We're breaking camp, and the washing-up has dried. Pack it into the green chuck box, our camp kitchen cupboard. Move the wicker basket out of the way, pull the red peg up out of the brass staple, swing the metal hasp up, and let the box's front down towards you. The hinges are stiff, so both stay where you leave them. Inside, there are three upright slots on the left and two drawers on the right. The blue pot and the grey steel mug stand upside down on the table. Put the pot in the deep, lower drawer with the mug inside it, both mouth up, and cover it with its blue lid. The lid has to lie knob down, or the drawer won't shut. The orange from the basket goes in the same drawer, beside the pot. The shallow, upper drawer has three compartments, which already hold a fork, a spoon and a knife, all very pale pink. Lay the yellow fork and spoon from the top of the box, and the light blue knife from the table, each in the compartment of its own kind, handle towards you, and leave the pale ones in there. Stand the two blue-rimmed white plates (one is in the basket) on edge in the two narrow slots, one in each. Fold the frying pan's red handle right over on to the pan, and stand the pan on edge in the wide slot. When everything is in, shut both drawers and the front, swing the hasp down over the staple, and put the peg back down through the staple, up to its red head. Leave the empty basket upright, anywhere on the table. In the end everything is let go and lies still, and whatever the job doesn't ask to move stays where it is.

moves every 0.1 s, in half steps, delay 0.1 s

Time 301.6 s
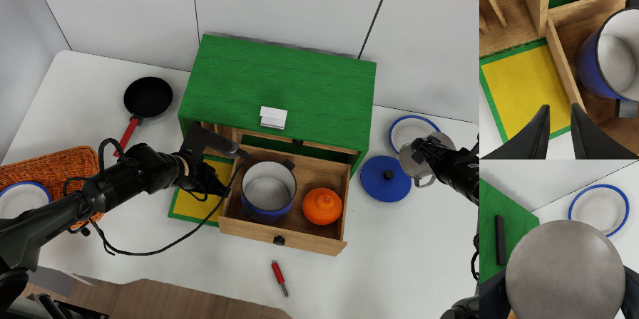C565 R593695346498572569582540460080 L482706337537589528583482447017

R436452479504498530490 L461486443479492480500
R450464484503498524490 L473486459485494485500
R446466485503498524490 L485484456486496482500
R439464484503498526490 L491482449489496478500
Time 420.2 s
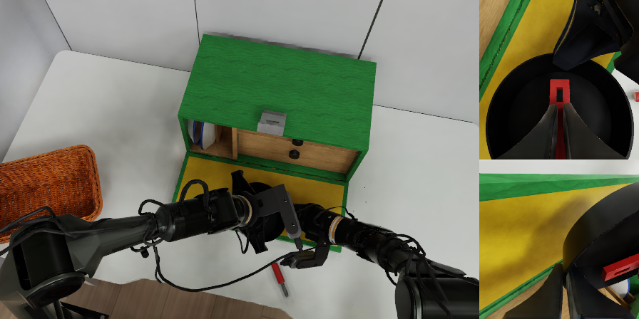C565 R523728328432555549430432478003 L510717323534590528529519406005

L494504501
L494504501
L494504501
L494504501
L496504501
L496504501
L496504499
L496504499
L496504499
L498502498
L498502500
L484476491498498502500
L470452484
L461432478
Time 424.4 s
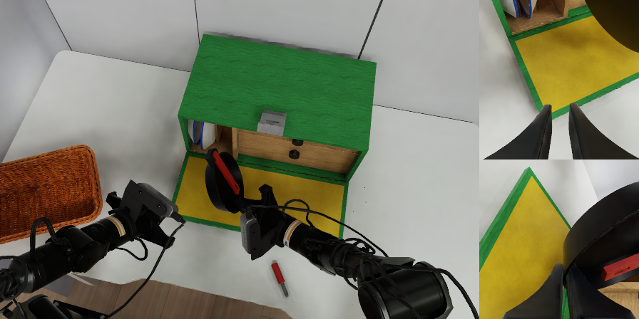C565 R497723327427537558497414551003 L459714325548568555580491441014

R464514495470518531498 L502494585534468478500
R465516497472518530498 L504500595536468488500
R473512498482512522498 L507490574531478491500
R476508501486510519498 L500482569530480498500
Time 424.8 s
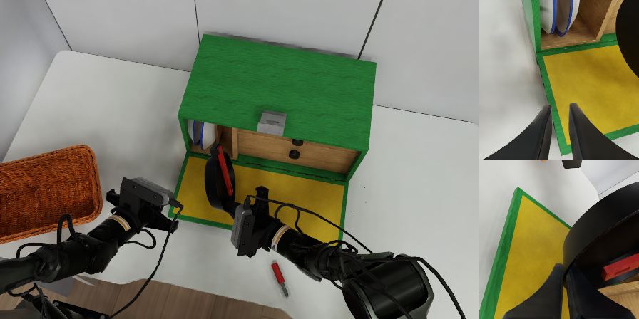C565 R491726326428535560517425564003 L456719335542558570589490455014

R478504503487510517498 L498478568529484500500
R478502501489508517498 L496478568527484502500
R480502500491508514498 L498472568527486501500
R484502501494504509498 L501466555524490497500
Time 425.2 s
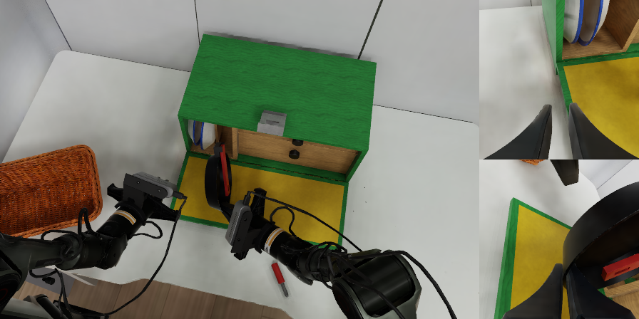C565 R488727326429534562528433569003 L454722342534554577592497462014

R480504500491506514498 L507464542520494496500
R478504501489508517498 L510462530517496494500
R475506499488510519498 L514464526515498495500
R482502500493506514498 L513464524515498495500
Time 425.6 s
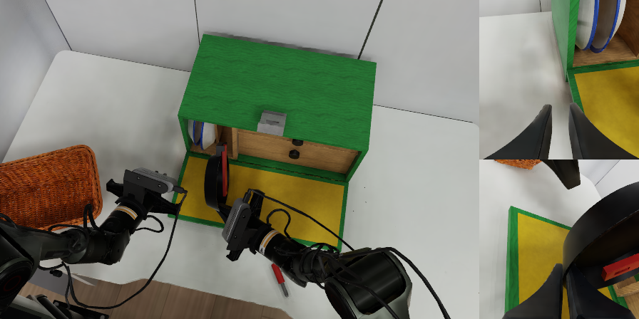C565 R486728326430533563537441572003 L453722345531552580594499465014

R482502500492506512498 L513464524515498495500
R480502500493508514498 L513462524515498495500
R477502499489508517498 L510470518511498496500
R477502499491508516498 L508482509507500496500
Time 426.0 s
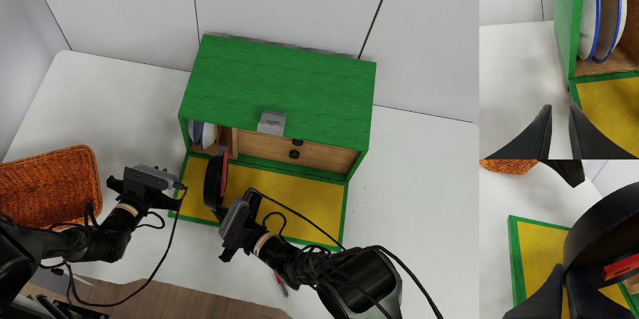C565 R483729326431532565546449573003 L453720348530548583594499466014

R484500499494504509498 L507490503
R490498500 L504494501
R492498500 L504498499
R494498499
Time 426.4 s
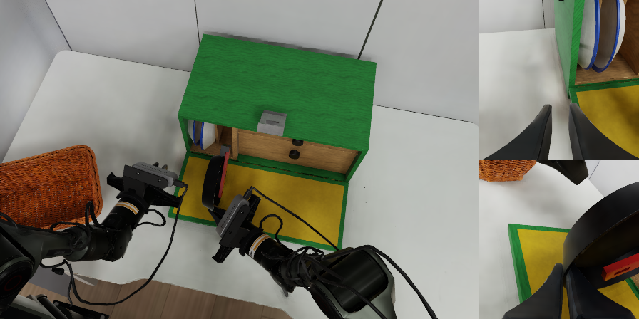C565 R482730326432531566552456574003 L454718349530545584594499466014

R494498499
R493498497
R493500497
R495500497
hold
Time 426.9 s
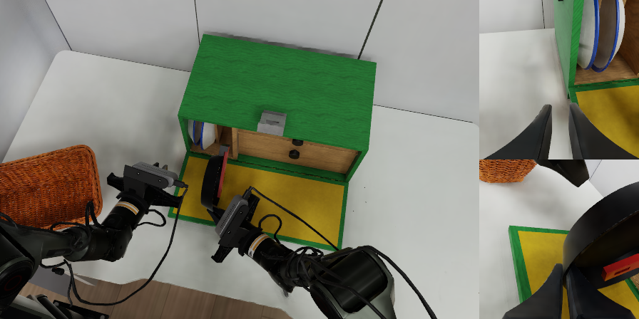C565 R481729326432531566551456574003 L454718349530545584594499466014

hold
hold
R501496504
R504492507500498502498
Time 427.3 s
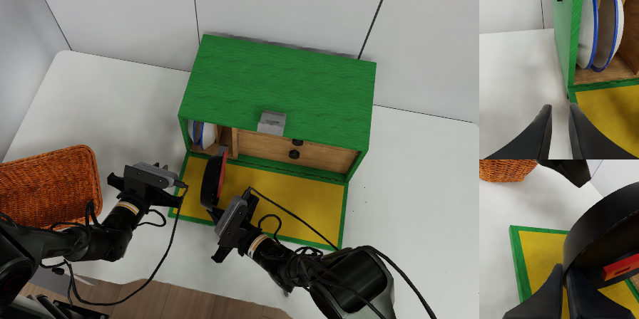C565 R481729326432531566551455573003 L454718349531545584594500466014

R504490509
R504496511
R507502515496500501498
R508506517
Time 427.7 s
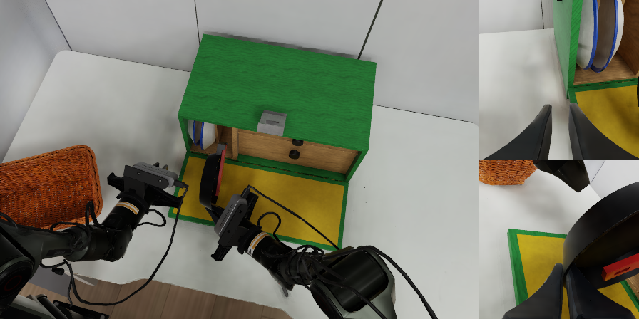C565 R480728327430529566550454574003 L454718349531545584594499466014

R510510516
R510512516
R509510514
R510508516
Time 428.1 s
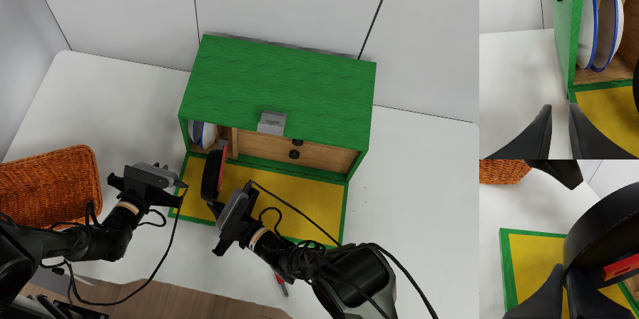C565 R481729329430529565550455574003 L454718349531545584594499466014

R510506516
R510506516
R508506517
R508506517
